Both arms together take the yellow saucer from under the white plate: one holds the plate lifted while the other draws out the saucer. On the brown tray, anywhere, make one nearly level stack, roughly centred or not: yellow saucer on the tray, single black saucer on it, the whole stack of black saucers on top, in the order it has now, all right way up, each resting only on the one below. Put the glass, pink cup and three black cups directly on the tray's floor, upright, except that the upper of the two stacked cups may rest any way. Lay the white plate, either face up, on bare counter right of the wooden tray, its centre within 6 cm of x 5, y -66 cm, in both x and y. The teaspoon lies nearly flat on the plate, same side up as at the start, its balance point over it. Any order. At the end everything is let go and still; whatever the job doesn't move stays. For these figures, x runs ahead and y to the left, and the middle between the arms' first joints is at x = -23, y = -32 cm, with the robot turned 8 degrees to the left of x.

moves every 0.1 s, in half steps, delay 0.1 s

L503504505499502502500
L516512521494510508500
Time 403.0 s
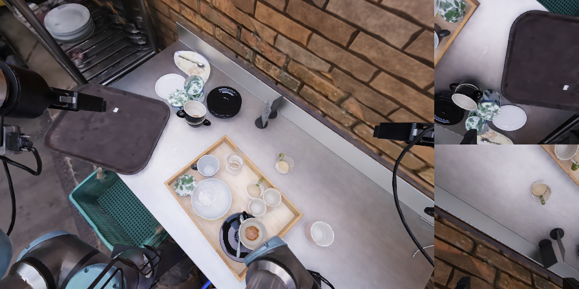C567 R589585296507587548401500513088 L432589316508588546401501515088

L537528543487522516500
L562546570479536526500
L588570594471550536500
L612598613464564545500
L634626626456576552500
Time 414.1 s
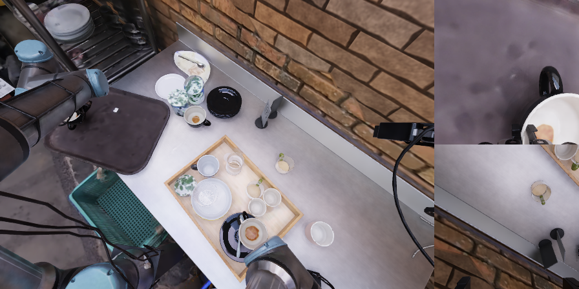C567 R589585296507587548401500513088 L363677364482598498402482502013

L507466501500500500516
L510448500
L524422489
L536404478
L551386462
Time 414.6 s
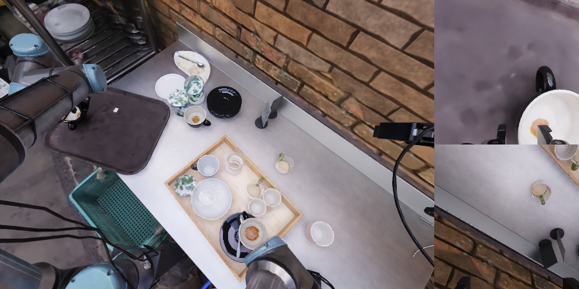C567 R589585296507587548401500513088 L364671364482598498402482502034

L563374448
L570368438
L575366432
L578364429
L579364428
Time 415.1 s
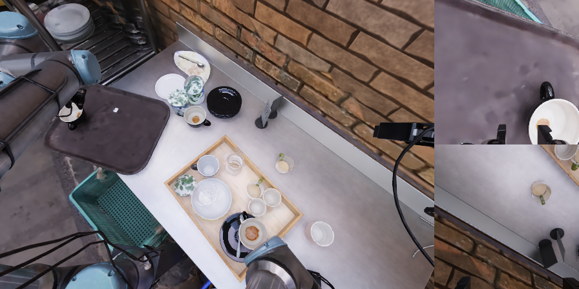C567 R589585296507587548401500513088 L374652357482598499402482502034

L577364426
L577364426
L559398442
L540428463
L523460478
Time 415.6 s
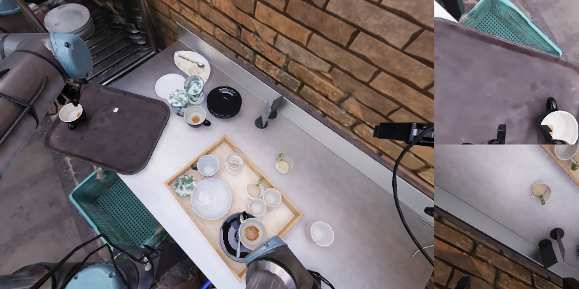C567 R589585296507587548401500513088 L385632347482598499402482502034

L512480489
L504492495
hold
hold
hold
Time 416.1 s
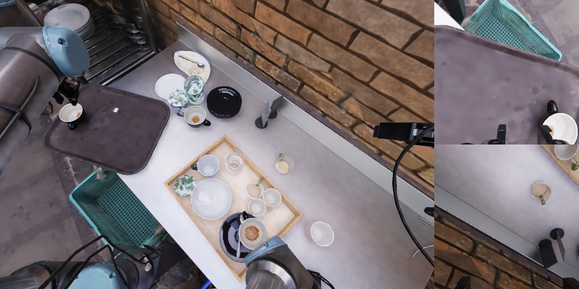C567 R589585296507587548401500513088 L387628345482598499402482502034

L508506506500504500500
L533518519498516499500
L572538538498536499500
L620562555498560496500
L669586567497584495500
L714606572497604495500
L677588555498586496500
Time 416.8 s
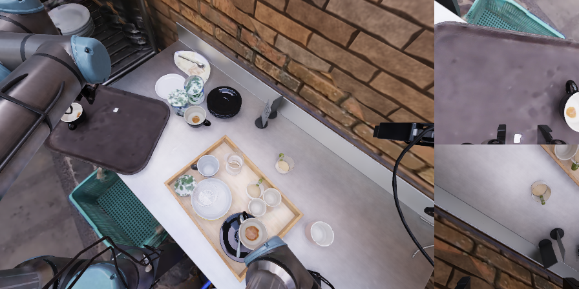C567 R589585296507587548401500513088 L400634351483599502404483524034

L704598546498598496500
L728606535498608496500
L686586524500588497500
L712596512500600497500
L726602494500606497500
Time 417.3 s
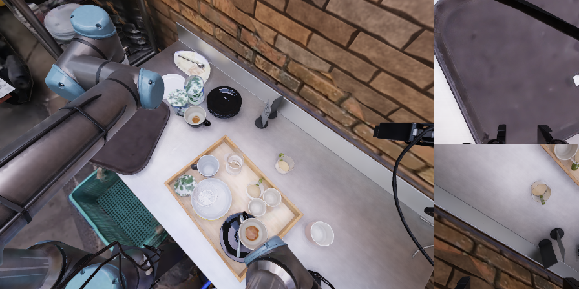C567 R589585296507587548401500513088 L431648359488599509428486568034

L744608478500616497500
L694586476501592498500
L687584466501590498500
L669576459501582498500
L650568457500576500500
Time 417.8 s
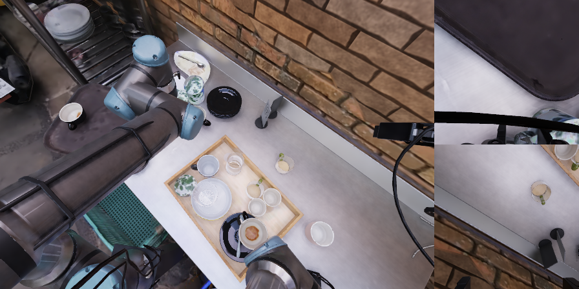C567 R589585296507587548401500513088 L463661357496599514471486595034

L621556461500560500500
L579540472500542500500
L546526481500524500500
L524516489500514500500
L511510493500506500500
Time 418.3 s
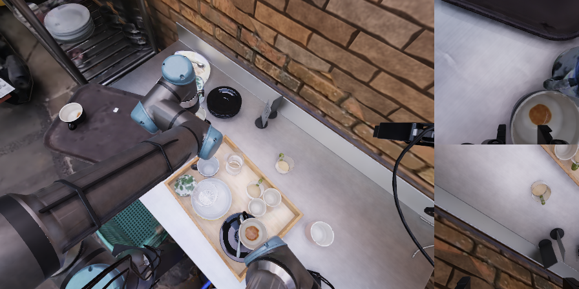C567 R589585296507587548401500513088 L479668352500599515499485599034

L505508497
L501506498
L500506497
L498504499
hold
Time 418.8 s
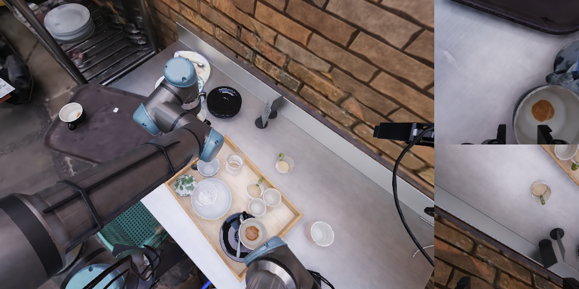C567 R589585296507587548401500513088 L480669352500599515501485599034

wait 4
L500518503
L499556504
L496574505
L497566503
L496548502
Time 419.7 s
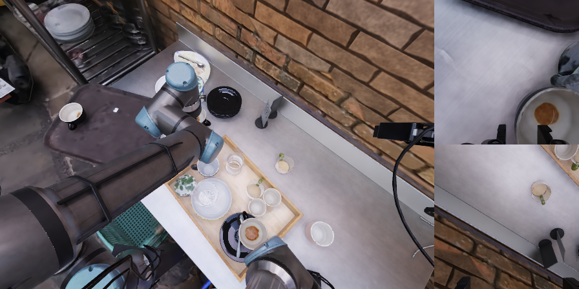C567 R589585296507587548401500513088 L480674352500599515501485599034

L499528502
L499514502
L500506500
hold
hold
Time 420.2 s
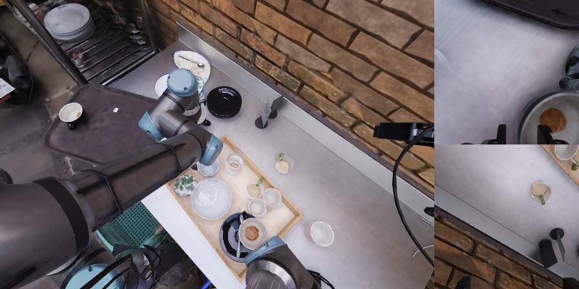C567 R589585296507587548401500513088 L480679352500599515501485599034

hold
L500498500500500500466
L500498500500500500466
L500496500500500500466
L500496500
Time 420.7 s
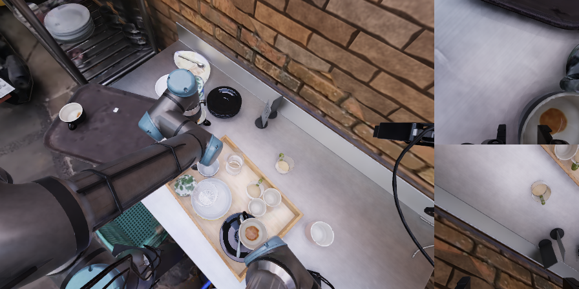C567 R589585296507587548401500513088 L480679352500599515501485599027

L501490498500500500480
L503486500500500500493
L504464501500500500493
L509446502500500500493
L505416497
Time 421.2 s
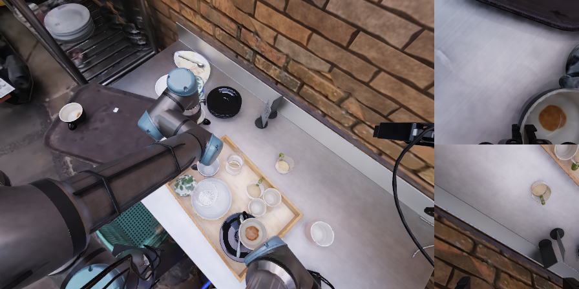C567 R589585296507587548401500513088 L480677352500599514501486599007

L502394494
L482376478
L462366464
L444360452
L432358445
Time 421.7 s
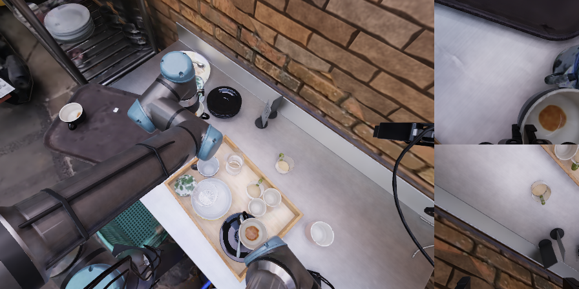C567 R589585296507587548401500513088 L478662350500599514501486599007

L425358440
L424358438
L441392452
L460426467
L478458482
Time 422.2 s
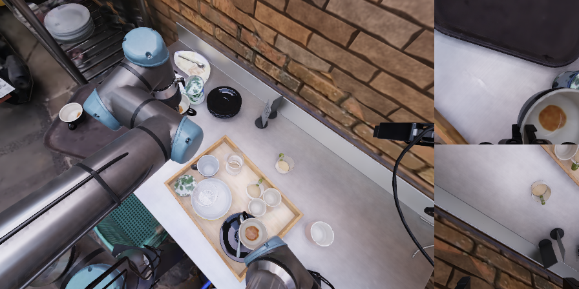C567 R589585296507587548401500513088 L468642341500599514501486599007

L489478491
L496490499
hold
L503504505
L505506504
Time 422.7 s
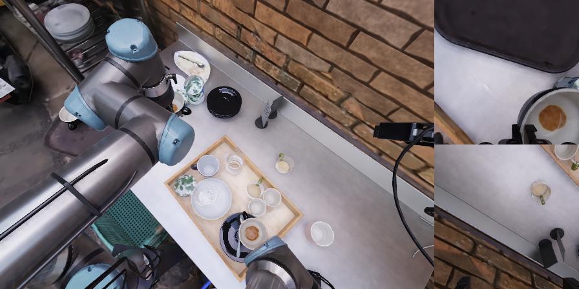C567 R589585296507587548401500513088 L465637339500599514501486599007

L505508504
L505508504
L503506503
L503504500
hold
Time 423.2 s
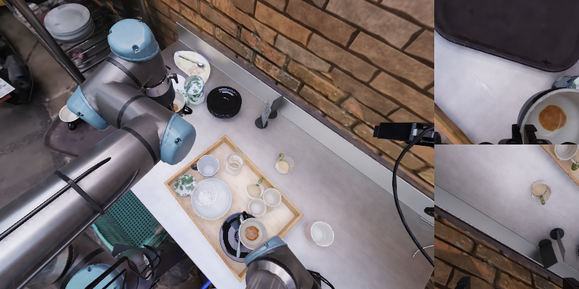C567 R589585296507587548401500513088 L466638340500599514501486599007

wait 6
L489504507500494500493
L460520524502478501493
L415546547502454501493
L360576572502426501493
L303604585502398501493
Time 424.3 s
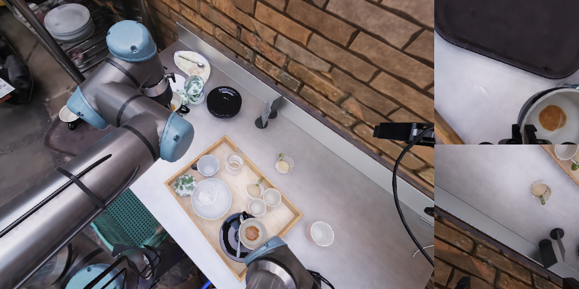C567 R589585296507587548401500513088 L462640342499599514493485599007

L331588569503414500493
L296604564503400500493
L265618552504388501493
L308596538502410501493
L277608525503398503493
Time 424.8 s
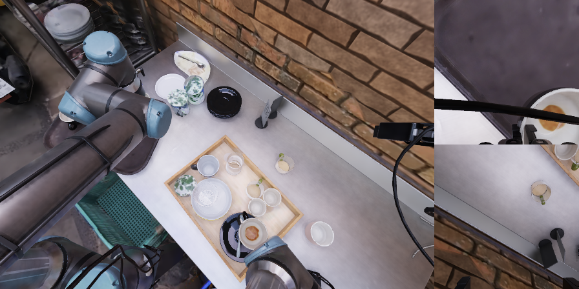C567 R589585296507587548401500513088 L433655353491599513446484583007

L265614508503396503493
L312592500503418503493
L310594488503416503493
L329584480503424503493
L358570478503438503493
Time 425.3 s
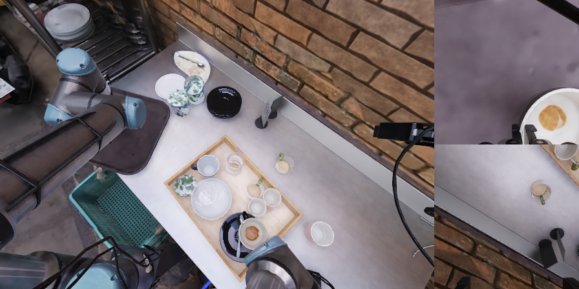C567 R589585296507587548401500513088 L402669354485598509414483548007

L399550482503456503493
L438532488502474501493
L467518494502486501493
L484510497500492500493
L491506498
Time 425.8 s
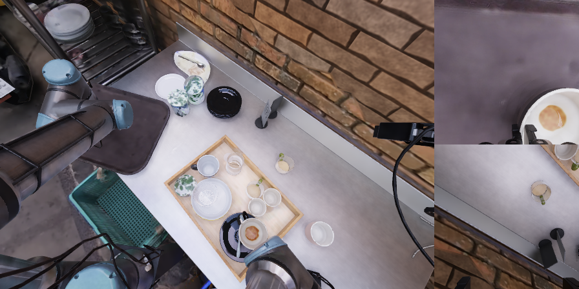C567 R589585296507587548401500513088 L388676352482598506406481528007

L494504501
hold
hold
hold
hold
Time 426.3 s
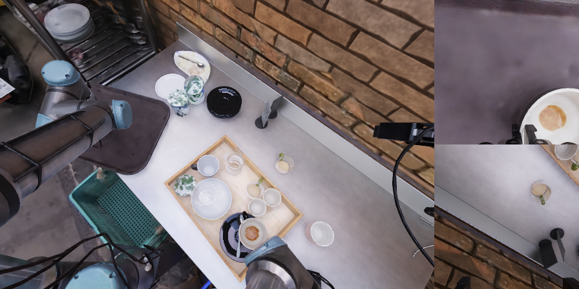C567 R589585296507587548401500513088 L387677352482598506405481526007

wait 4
L501498498500502500527
L501498498500502500527
L503494500500500500527
L501492498500500500527
L504482498500500500516
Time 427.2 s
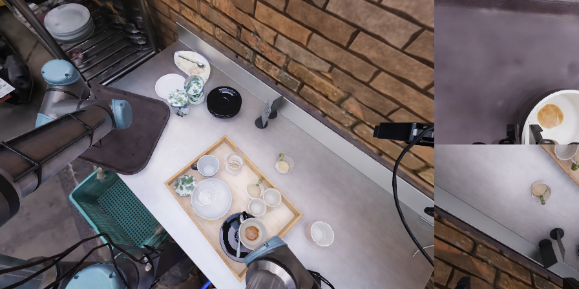C567 R589585296507587548401500513088 L387677352482598506405481527025

L505472497
L508454496
L511440496
L510450498
L507462498
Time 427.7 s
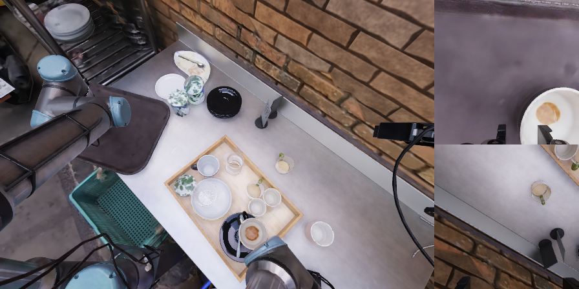C567 R589585296507587548401500513088 L388672351482598506406481527034

L503478500
L500488500
L500494500
hold
hold
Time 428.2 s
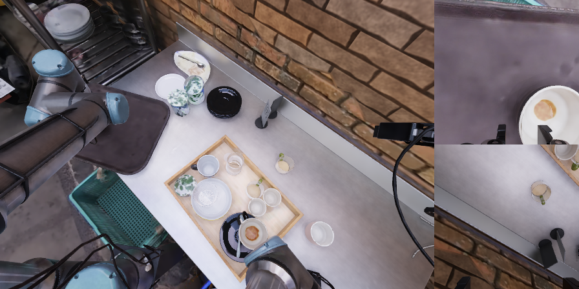C567 R589585296507587548401500513088 L388668351482598506406481527034

L513498500
L551490497503500497500
L607480489503500493500
L672468472504500488500
L735460448505500484500
L698466452504500485500
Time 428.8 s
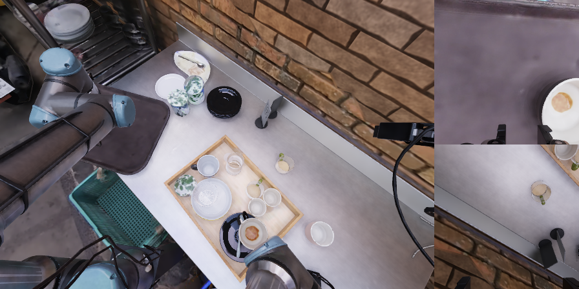C567 R589585296507587548401500513088 L400665350485599508405483526034

L730462426503502484500
L752462392501502480500
L703470404500502484500
L725470371497502482500
L729472338494500479500
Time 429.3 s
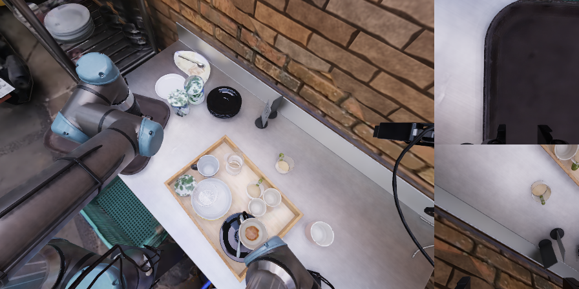C567 R589585296507587548401500513088 L435659339494599510404491527034

L680480363495500483500
L682482331491500482500
L670486311488500483500
L630492345490502487500
L620494329487502487500
